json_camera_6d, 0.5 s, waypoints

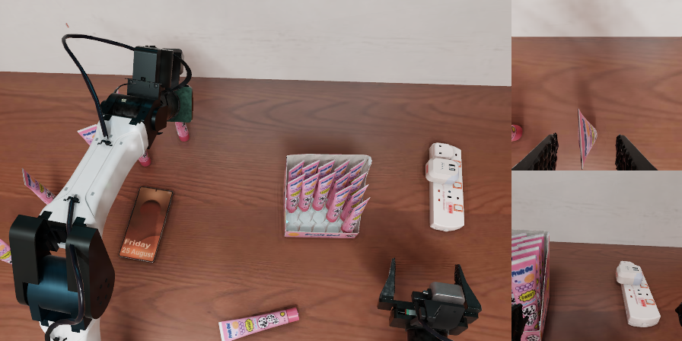R 272 161 680, 16 -86 49, 98 7 -20, 96. L -168 -146 860, 4 -27 96, 100 5 -3, 34. Camera 878, 0 -44 -90
{"right": {"position": [0.272, 0.161, 0.680], "rotation": [-0.142, -0.513, -0.847, 0.977, 0.067, -0.204], "gripper": 0.096}, "left": {"position": [-0.168, -0.146, 0.860], "rotation": [0.042, -0.961, -0.272, 0.998, 0.051, -0.027], "gripper": 0.034}}

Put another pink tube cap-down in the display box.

{"right": {"position": [0.272, 0.161, 0.680], "rotation": [-0.141, -0.512, -0.847, 0.977, 0.066, -0.203], "gripper": 0.096}, "left": {"position": [-0.173, -0.141, 0.888], "rotation": [0.035, -0.970, -0.240, 0.999, 0.040, -0.017], "gripper": 0.034}}
